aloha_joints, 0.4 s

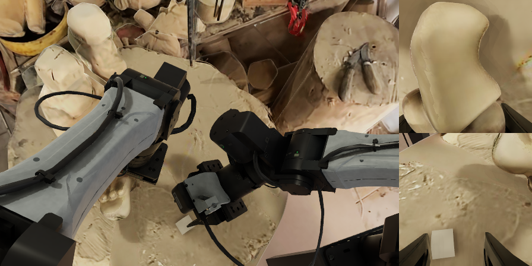R joints 49 95 47 -9 -34 -44, 172 30 56, -12 71 -70, 98 21 4, 46. L joints -40 112 81 -64 -13 -9, 282 119 48, 8 22 -97, -51 -83 -22, 63. Camera 86 119 615, 36 -25 -90, -29 -95 14
[-0.707, 1.950, 1.415, -1.117, -0.220, -0.162, 0.64, 0.851, 1.667, 0.827, -0.155, -0.591, -0.761, 0.47]

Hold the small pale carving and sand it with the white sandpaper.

[-0.707, 1.950, 1.415, -1.117, -0.220, -0.162, 0.23, 0.858, 1.758, 0.818, -0.115, -0.656, -0.840, 0.45]
